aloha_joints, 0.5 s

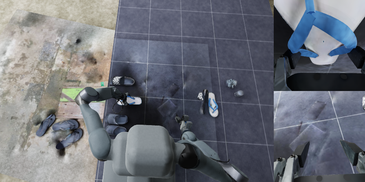R joints -111 31 18 114 62 5 26, 288 -356 176, 70 -1 -72, -10 -99 -8, 67. L joints -10 -60 110 -66 125 9 -24, 422 124 70, -2 -50 -87, 100 -3 -1, 83. Camera 70 49 1541, 30 1 -95, 5 -100 1
[-0.171, -1.046, 1.912, -1.153, 2.184, 0.164, -0.423, 0.81, -1.943, 0.536, 0.308, 1.986, 1.089, 0.092, 0.453, 0.66]

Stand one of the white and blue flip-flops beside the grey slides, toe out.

[-0.228, -0.816, 2.025, -1.313, 2.334, 0.282, -0.370, 0.42, -1.561, 0.657, 0.159, 1.766, 0.895, -0.291, 0.769, 0.66]
